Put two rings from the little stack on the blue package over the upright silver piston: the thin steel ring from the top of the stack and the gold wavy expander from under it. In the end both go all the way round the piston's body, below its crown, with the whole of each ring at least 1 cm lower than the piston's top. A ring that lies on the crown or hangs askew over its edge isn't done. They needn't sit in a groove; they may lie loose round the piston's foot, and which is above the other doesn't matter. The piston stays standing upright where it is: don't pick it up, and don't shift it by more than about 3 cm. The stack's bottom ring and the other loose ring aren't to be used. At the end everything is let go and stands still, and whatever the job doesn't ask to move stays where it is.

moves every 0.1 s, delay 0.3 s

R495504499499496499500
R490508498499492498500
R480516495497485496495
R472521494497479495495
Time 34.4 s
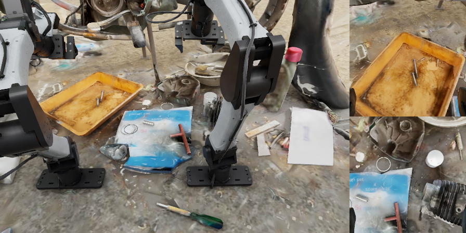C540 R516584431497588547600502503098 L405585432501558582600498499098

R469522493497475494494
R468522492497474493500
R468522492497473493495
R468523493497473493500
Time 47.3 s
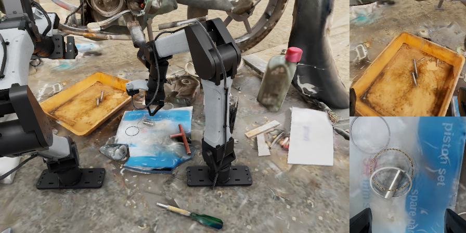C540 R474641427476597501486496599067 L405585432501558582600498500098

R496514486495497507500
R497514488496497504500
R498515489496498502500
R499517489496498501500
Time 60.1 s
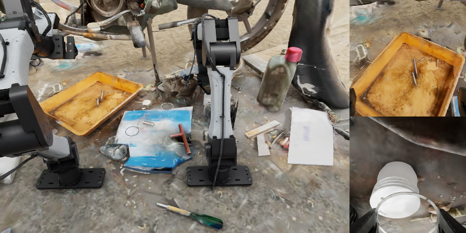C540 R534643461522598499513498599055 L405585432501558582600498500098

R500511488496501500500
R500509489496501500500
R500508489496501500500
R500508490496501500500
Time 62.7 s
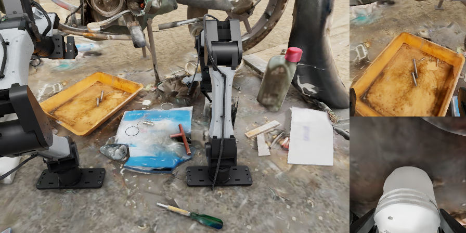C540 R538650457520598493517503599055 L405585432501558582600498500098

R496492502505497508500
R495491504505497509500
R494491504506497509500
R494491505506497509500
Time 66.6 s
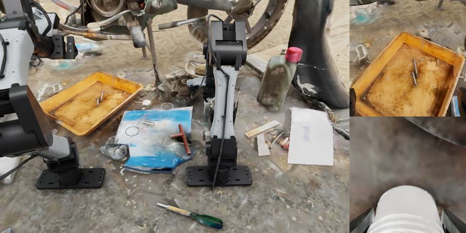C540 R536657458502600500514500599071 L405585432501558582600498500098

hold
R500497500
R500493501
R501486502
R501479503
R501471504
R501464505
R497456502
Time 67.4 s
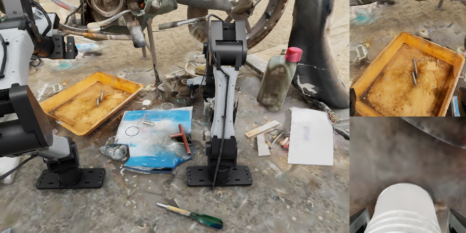C540 R536656458502600499514501599072 L405585432501558582600498500098

R493451500503500499500
R495463504504501499500
R496479508504501499500
R498492508503501500500
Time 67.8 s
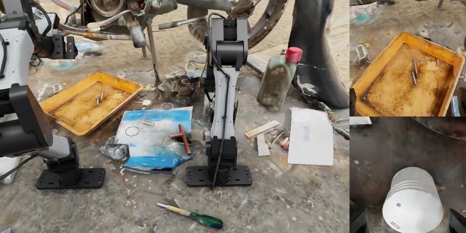C540 R536645456501600496514504599072 L405585432501558582600498500098

R498497506
R498497506
R498497506
R498498505
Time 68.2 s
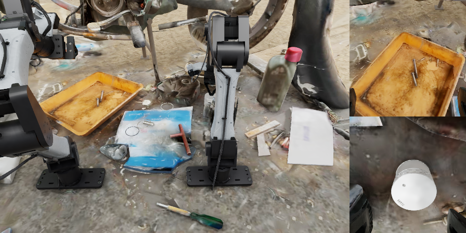C540 R536639456502600499514501599072 L405585432501558582600498500098

R498500503
R499501502
R499501501
R500502501
R499503500
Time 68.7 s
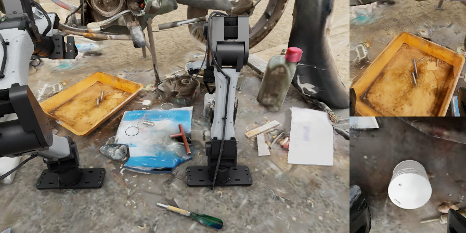C540 R535637457502600500514500599072 L405585432501558582600498500098

R500503499
R500503499
R500503499
R500503499
R500503499
R500502499
hold
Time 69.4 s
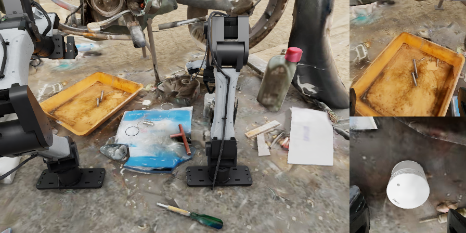C540 R535637457502600501514499599072 L405585432501558582600498500098

hold
R490500495499500498500
R481497491
R470496485499499496500
R466495480499500494500
R467491478500501493500
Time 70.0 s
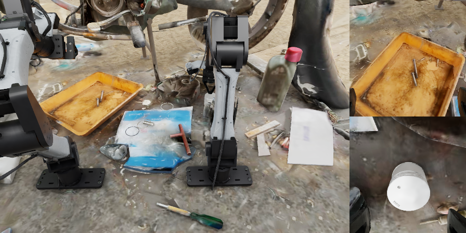C540 R533637457501600500514500599072 L405585432501558582600498500098

R468488478502502493500
R470489478502503493500
R471491477502503493500
R471493477502503493500
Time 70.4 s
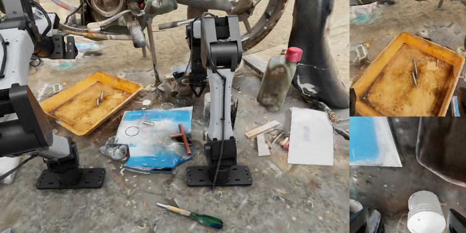C540 R520638452505600497510503600072 L405585432501558582600498500098

R471494477502503492500
R472494478502504493500
R472495479503504493495
R472496478503504493495
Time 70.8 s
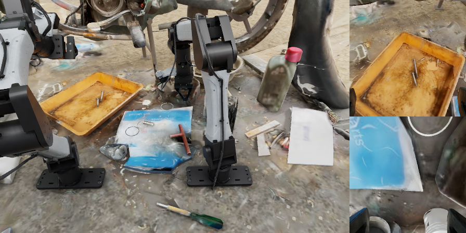C540 R507638445510599496508503600072 L405585432501558582600498500098

R473497478502503493500
R472499479502503493500
R471501481502503493500
R460502476501499492500
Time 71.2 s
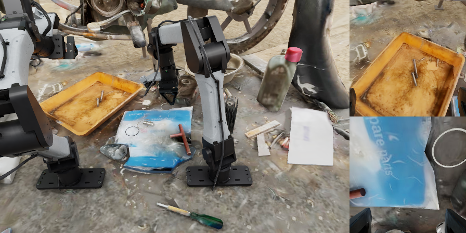C540 R494638438514599496507503600068 L405585432501558582600498500098

R446508472501494492500
R432514469501489492500
R432516471502485494500
R500500500500500500500
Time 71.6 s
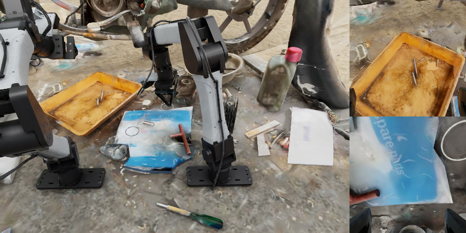C540 R495636435518598492522504597068 L405585432501558582600498500098

R500500500500500500500
R496502498
R497502498
R497502498
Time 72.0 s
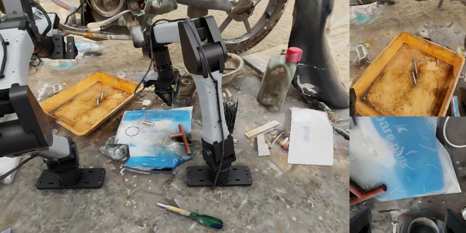C540 R496635433521597489531504595068 L405585432501558582600498500098

R498502498
R499502497
R500502497
R501502496
R501502496
R503506491504495501500
R505510485509493503500
R503512472507490507500
R499509467506489511500
R486509468503489511500
R475511470501489509500
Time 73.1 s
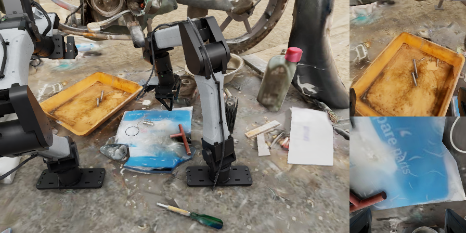C540 R496640431518598494528501596068 L405585432501558582600498500098

R475509477500491506500
R472507485500493502500
R468505492500495498500
R465506497501496497500
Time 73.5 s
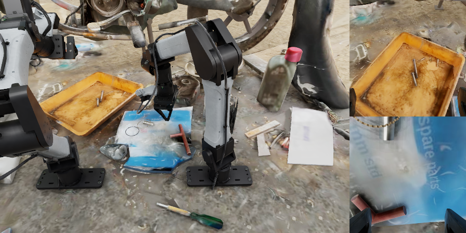C540 R489644420509600498515501599068 L405585432501558582600498500098

R466505504501497494500
R472502508502498493500
R476501510503499492500
R483500510503499493500
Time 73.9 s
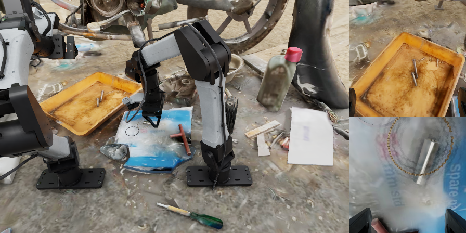C540 R479647417511599496508503600068 L405585432501558582600498500098

R488501510504500492500
R491502510504501492500
R493504509504501492500
R495503509504501493500
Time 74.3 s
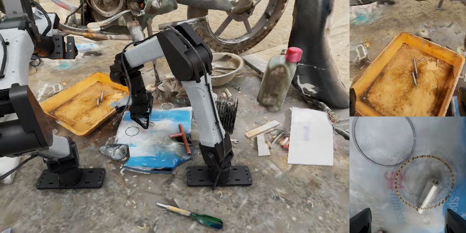C540 R471649417518598495505505600068 L405585432501558582600498500098

R498503508504500495500
R499504508503500495500
R500505507503500495500
R499504506503500496500
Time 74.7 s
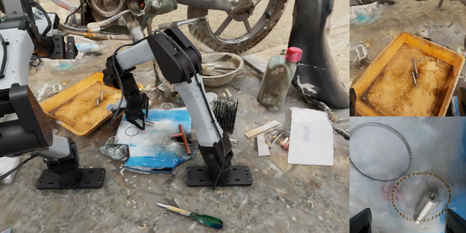C540 R468651418526597494506504600068 L405585432501558582600498500098

R500501505503500497500
R500498505504499498500
R500497506504499499500
R501498505503499499500
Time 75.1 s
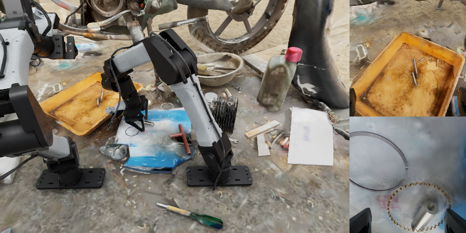C540 R468653419529596494507504600068 L405585432501558582600498500098

R501498505503500499500
R500498505
R500498504
R500498502
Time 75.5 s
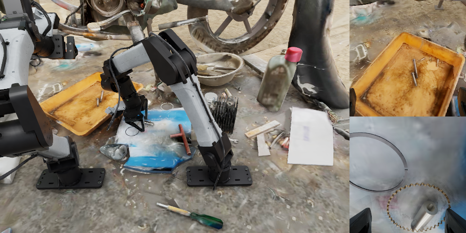C540 R468653419530595495506503600068 L405585432501558582600498500098

hold
hold
hold
R499499502499500502500
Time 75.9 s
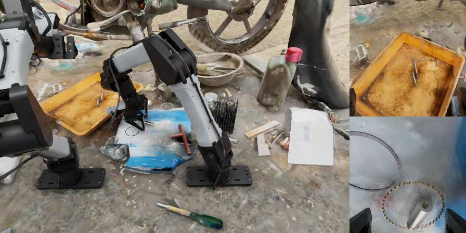C540 R468653420530595497506501600068 L405585432501558582600498500098

R498499504497501503500
R498501505497501503500
R498503505497500502500
R502506502497500501500
R504508501497500501500
R505508500497500501500
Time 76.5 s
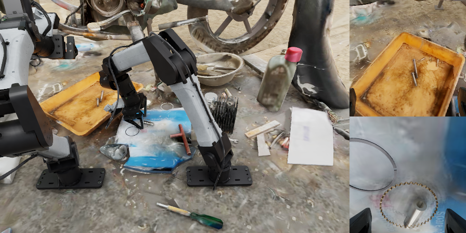C540 R467652421529596498506500600068 L405585432501558582600498500098

R507509499496500500500
R507508498496500500500
R507508498496501500500
R507508497496501500500
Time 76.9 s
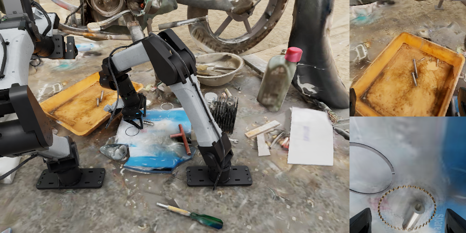C540 R466652422528596498506500600068 L405585432501558582600498500098

R507508497496501499500
R508508497496501499500
R507507497496500499500
R504506497497500500500
R501503498
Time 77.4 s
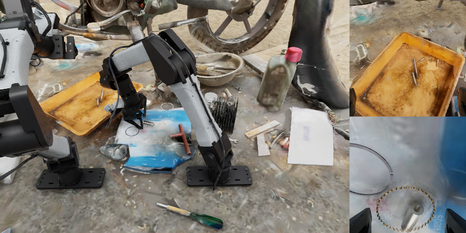C540 R467653422528596498506501600068 L405585432501558582600498500098

hold
hold
hold
hold
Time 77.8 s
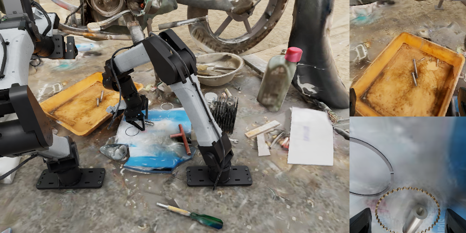C540 R468654421528596495507504600068 L405585432501558582600498500098

R501501500
R501502501
R500502501500500499495
R500501501500500500495
R499500501500500500490
R499499501501500500490
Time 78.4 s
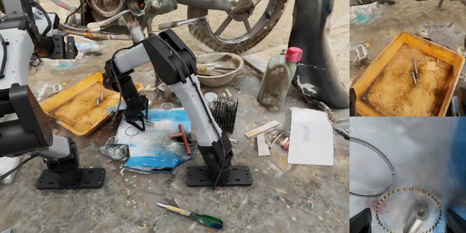C540 R468655421528596494507504600067 L405585432501558582600498500098

R499499501501500500490
R499499501501500500491
R499498501501500500492
R499499501501500500495
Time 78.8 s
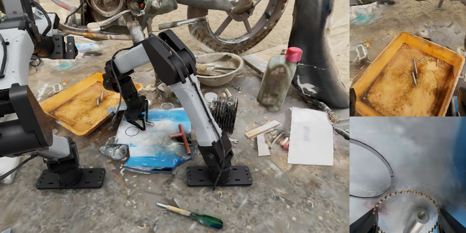C540 R468655421529596494507504600055 L405585432501558582600498500098

R499499501501500500505
hold
hold
hold
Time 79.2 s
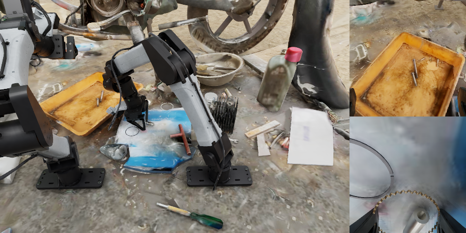C540 R468655421529596494507504600055 L405585432501558582600498500098

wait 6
R499497501
R499496501
R498493502
R497490503
R497485503501500504500
R498483501501500506500
R501477499502500512500
R503471497503500517500
R505474496502499514500
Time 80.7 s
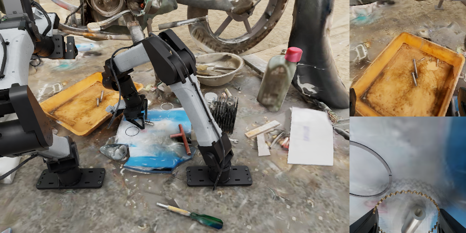C540 R468654422528596495507504600055 L405585432501558582600498500098

R504483496500499508500
R503495495498498504500
R504499495497499502500
R504498496
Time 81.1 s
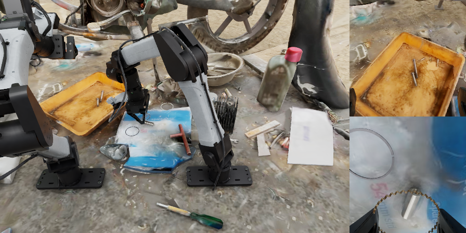C540 R468647422516599499507500600055 L405585432501558582600498500098

R504497497
R504497497
R502496498
R500496499
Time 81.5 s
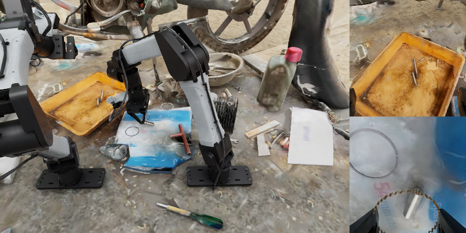C540 R468647421514599497506502600055 L405585432501558582600498500098

R500498500
hold
hold
hold
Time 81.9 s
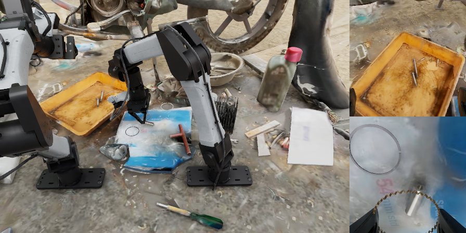C540 R468646421513599496506503600055 L405585432501558582600498500098

R511498499501501501500
R521495498
R532491500502502504500
R535488503503501506500
R537489503503501506500
R536490505502500505500
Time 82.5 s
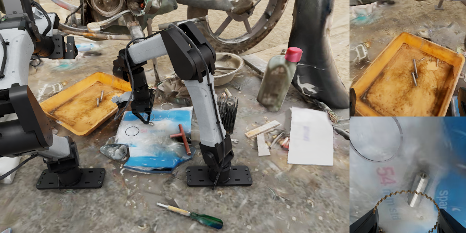C540 R475645420512599496508503600055 L405585432501558582600498500098

R536492508501499503500
R535493510
R535493513500498501500
R535492515499497501500
